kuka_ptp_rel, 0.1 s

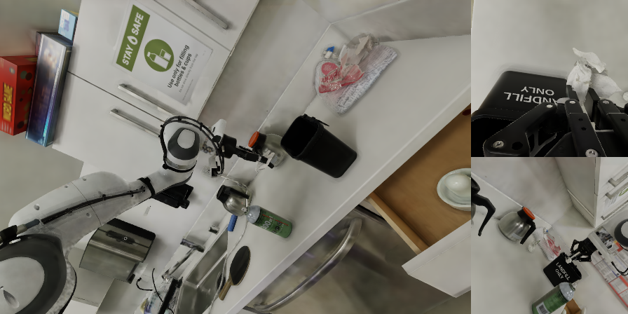R joints 5 15 -2 -103 -7 125 50, 656 11 201, 11 -11 -99, 71 70 1, 14. Camera 200 -488 454, 61 75 -23, 23 -46 -86

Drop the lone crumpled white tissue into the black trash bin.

PTP_REL {A1 -0.98, A2 1.12, A3 -0.32, A4 2.35, A5 1.19, A6 -1.81, A7 -1.02}
GRIP(0.0)
